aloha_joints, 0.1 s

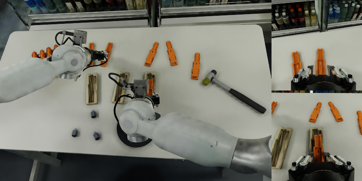R joints -2 47 -57 109 111 -11 70, 531 -123 42, 61 -2 -79, -3 -100 0, 26. L joints -17 -66 73 -69 -116 22 -36, 722 82 43, 60 -12 -79, -19 -98 0, 39. Camera 154 -205 872, 42 15 -90, 6 -99 -13
[-0.302, -1.146, 1.272, -1.210, -2.021, 0.389, -0.626, 0.43, -0.032, 0.812, -0.995, 1.909, 1.937, -0.193, 1.228, 0.28]

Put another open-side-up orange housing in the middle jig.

[-0.303, -1.150, 1.270, -1.207, -2.019, 0.392, -0.623, 0.44, -0.029, 0.812, -0.989, 1.909, 1.935, -0.190, 1.229, 0.13]
